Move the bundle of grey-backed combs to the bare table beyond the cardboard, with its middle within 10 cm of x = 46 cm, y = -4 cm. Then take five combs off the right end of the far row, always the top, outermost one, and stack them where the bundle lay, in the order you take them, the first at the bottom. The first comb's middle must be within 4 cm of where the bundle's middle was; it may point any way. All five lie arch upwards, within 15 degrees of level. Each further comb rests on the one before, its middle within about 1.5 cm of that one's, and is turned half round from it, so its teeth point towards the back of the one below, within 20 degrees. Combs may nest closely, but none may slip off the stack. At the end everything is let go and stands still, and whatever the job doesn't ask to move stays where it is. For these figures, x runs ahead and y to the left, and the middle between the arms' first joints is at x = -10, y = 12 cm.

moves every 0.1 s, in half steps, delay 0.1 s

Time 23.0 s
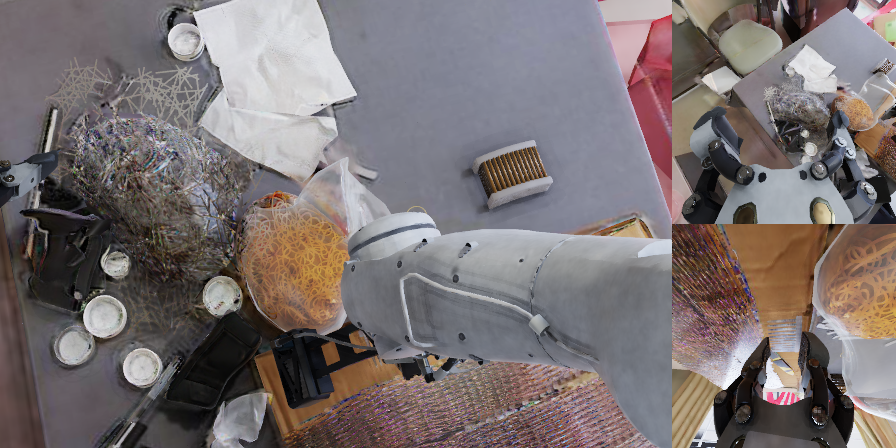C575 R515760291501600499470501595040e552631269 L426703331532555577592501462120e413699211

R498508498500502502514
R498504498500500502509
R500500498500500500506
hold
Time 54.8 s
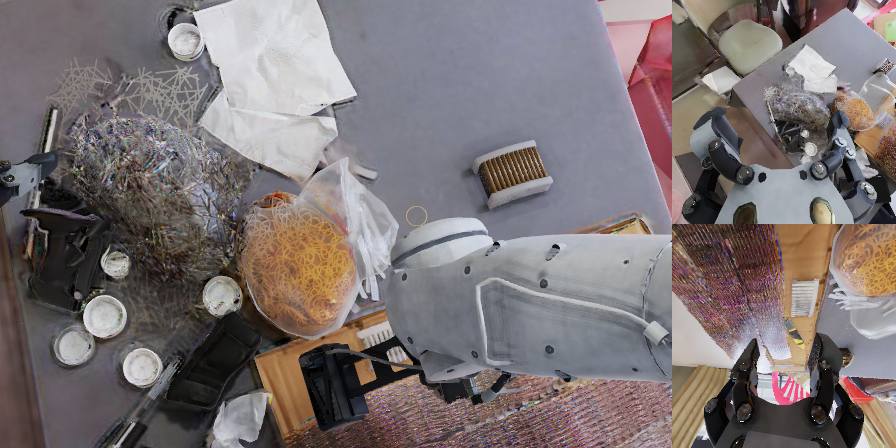C575 R522741285500600499470501595070e564615266 L426703331532555577592501462120e413699211

hold
hold
hold
hold
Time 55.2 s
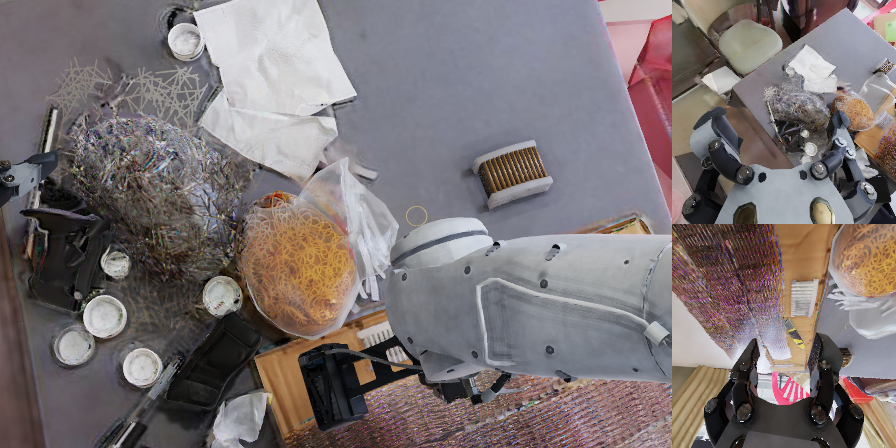C575 R522741285500600499470501595070e564614266 L426703331532555577592501462120e413699211

hold
hold
hold
hold
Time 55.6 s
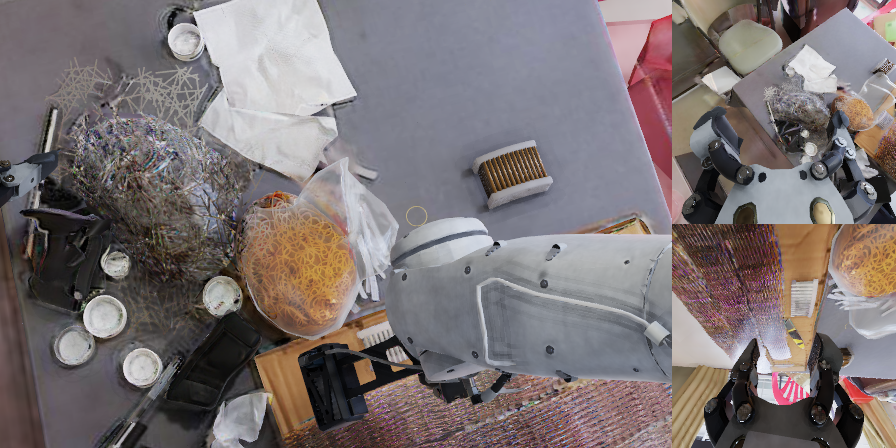C575 R522741285500600499470501595070e564614266 L426703331532555577592501462120e413699211

done
